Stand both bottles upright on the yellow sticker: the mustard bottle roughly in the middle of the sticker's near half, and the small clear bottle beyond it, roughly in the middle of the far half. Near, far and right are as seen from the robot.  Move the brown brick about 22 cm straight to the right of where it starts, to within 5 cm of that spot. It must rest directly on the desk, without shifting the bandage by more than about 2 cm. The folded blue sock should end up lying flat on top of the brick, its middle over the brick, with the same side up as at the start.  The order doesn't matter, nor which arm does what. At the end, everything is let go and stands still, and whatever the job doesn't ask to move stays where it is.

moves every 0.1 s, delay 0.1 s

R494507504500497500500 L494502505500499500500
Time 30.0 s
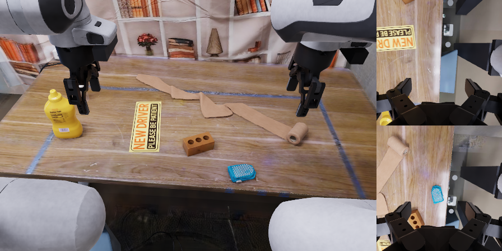C544 R573603374502600502498502400085e568521254 L450609377502600496495496400085e444520262

R487515507500494500500 L489504509501497500500
R474530515499494500500 L477509519501496501500
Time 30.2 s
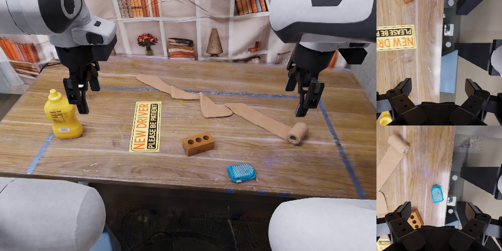C544 R572605374502600502502502400085e569520255 L448609378502600496496497400085e444520263

R467538519499494500500 L471513525500497501500
R462543523500494501500 L465515531500497500500
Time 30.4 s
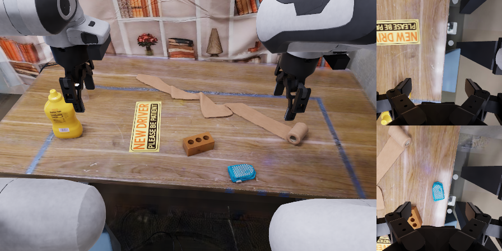C544 R566611378502600501507501400085e569518261 L444611382501600497499497400085e444518268

R462543523500494501500 L462515533500497500500
R462543522500494500500 L461514533500497501500
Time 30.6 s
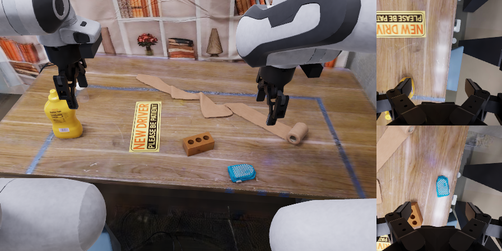C544 R558621383501600501511501401085e569515271 L436614389502600498502497400085e444515276

R461543523500494500500 L463515532500497501500
R461543524500494501500 L463515533501497500500
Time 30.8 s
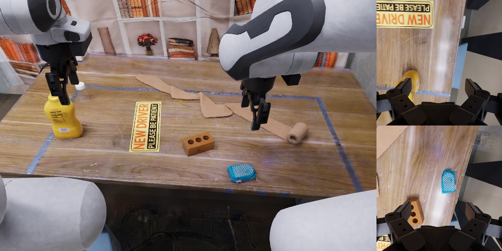C544 R550630387501600501516501401085e568513282 L429617396501600498504498400085e443513286

R463543523499494501500 L462515532501497500500
R463542523499494500500 L465513530500497500500
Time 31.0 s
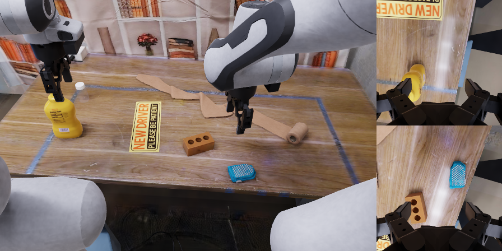C544 R542639392500600501521501402085e566513295 L421621403501600499507499400085e442513295

R463541523500494499500 L469513529500497500500
R467536521500494500500 L474511525501497500500
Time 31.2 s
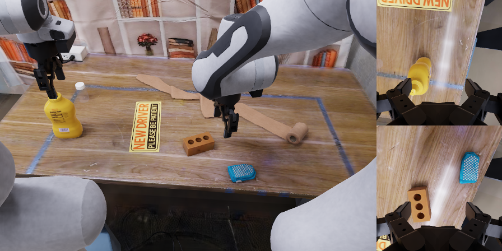C544 R534648397500600500526500403085e564515307 L414623409500600499509499400085e441513304

R472532518500494500500 L476510521501497500500
R479525515500494500500 L481507516500497500500
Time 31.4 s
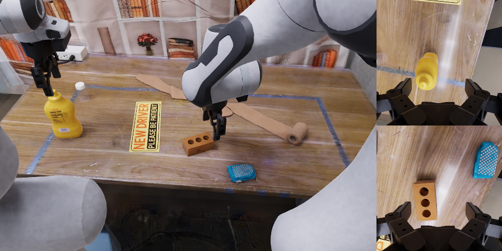C544 R527656401500600500530500405085e561518318 L409626414500600500511500401085e440514310

R481521512500494500500 L485506514500497500500
R487514508500497500500 L490505510
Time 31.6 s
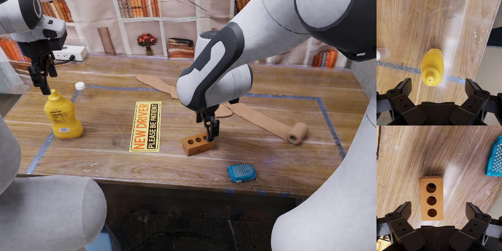C544 R523661404500600500535500406085e560521324 L405627418500600500514500401085e439515314

R492509506 L493504506
R497503503 L496502503
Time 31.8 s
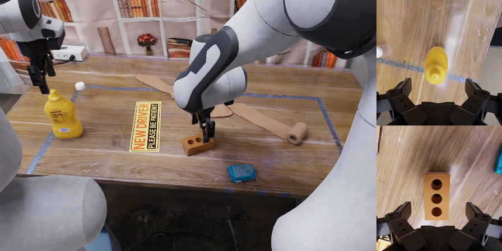C544 R521664405500600500536500407085e559523328 L403628419500600500515500401085e438516317

R499502501 L498501502
hold
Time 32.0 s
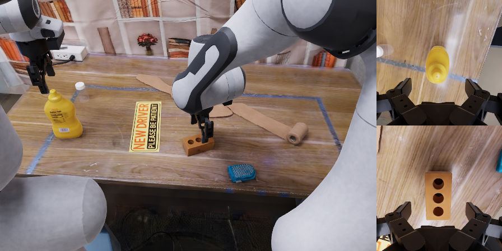C544 R520664406500600500536500407085e559524328 L403628420500600500515500401085e438516318

hold
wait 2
R501507501 L500510500500502500500
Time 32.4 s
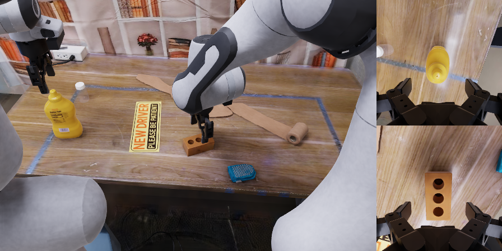C544 R520664406500600500536500407085e558524329 L403628420500600500515500401085e438516318

R500513501 L500520500500504500500
R500522500 L501534501500504500500
